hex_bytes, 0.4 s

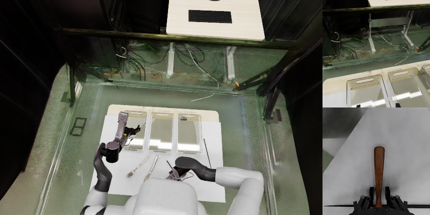R 85 1280 168, -11 99 -8, -56 0 83, 22. L -156 1056 427, 22 61 76, 97 -3 -26, 71. Camera 1292, 1 89 46, 100 -1 0

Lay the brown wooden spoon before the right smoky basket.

80D7ED7467FF7FB7D8FFF800800800800800800000
